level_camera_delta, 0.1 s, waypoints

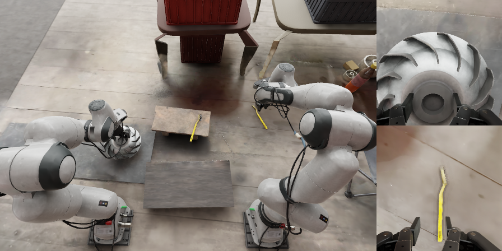R 432 1102 676, -2 100 -1, 92 2 38, 42. L -392 1107 482, 0 100 -1, 100 0 2, 62. Camera 1210, -1 89 46, 100 1 0

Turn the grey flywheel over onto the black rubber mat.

R507501503501501498499 L500501500501504501460
